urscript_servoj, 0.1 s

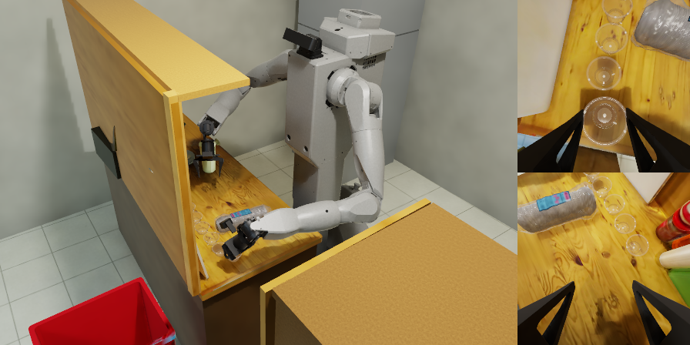R joints -12 -59 33 117 -25 -51 35, 476 -195 129, 26 47 -85, 87 -49 0, 89. L joints 22 35 -25 -83 -16 23 77, 607 219 61, 10 -52 -85, -98 -18 0, 61. Camera 1227 1330 1292, -46 -69 -56, -83 56 0
servoj([-0.2133, -1.0330, 0.5730, 2.0348, -0.4428, -0.8902, 0.6196]) # right
rq_move(4) # right
servoj([0.3892, 0.6110, -0.4370, -1.4508, -0.2845, 0.3977, 1.3421]) # left
rq_move(81) # left

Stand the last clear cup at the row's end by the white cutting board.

rq_move(1) # right
servoj([0.4096, 0.5970, -0.4425, -1.4124, -0.2847, 0.3697, 1.3419]) # left
rq_move(92) # left
